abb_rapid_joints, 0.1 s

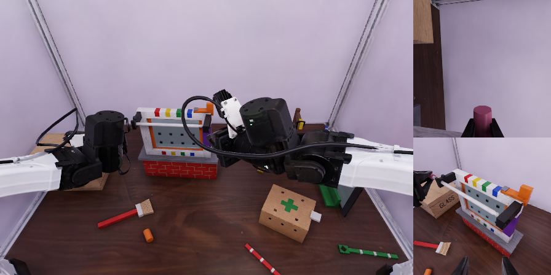R joints 63 84 74 -14 24 10, 270 -32 314, 75 55 -36, 59 -80 1, 34. L joints -42 80 52 10 -58 -102, 374 259 272, 94 30 -16, 17 -1 99, 16. Camera -158 -20 663, 77 2 -64, 2 -100 -1
T_ROB_R: MoveAbsJ [62.6,83.9,74.2,-13.8,24.0,9.7], vmax, fine, tool0;
T_ROB_R: g_MoveTo 34.1;
T_ROB_L: MoveAbsJ [-41.9,80.1,52.2,10.1,-58.4,-101.8], vmax, fine, tool0;
T_ROB_L: g_MoveTo 15.8;

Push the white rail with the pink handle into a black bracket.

T_ROB_R: g_MoveTo 33.5;
T_ROB_L: g_MoveTo 37.6;
